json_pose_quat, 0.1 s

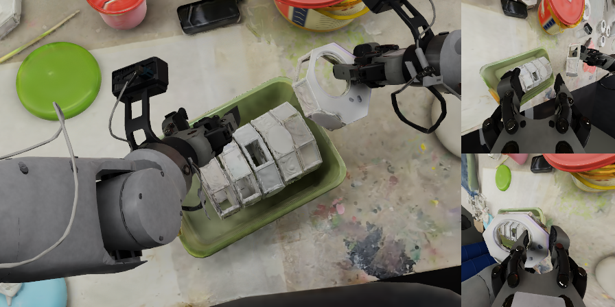R 519 -177 195, 32 62 -72, 41 -77 -49, 41. L 431 30 257, 59 -38 -71, 4 -86 50, 62. Camera 188 24 1027, 25 -2 -97, -8 -100 0
{"right": {"position": [0.519, -0.177, 0.195], "rotation": [0.303, -0.914, -0.150, -0.223], "gripper": 0.041}, "left": {"position": [0.431, 0.030, 0.257], "rotation": [0.240, 0.919, 0.101, 0.295], "gripper": 0.062}}

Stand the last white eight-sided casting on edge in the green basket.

{"right": {"position": [0.513, -0.149, 0.202], "rotation": [0.329, -0.910, -0.110, -0.228], "gripper": 0.000}, "left": {"position": [0.446, 0.031, 0.270], "rotation": [0.266, 0.910, 0.092, 0.303]}}
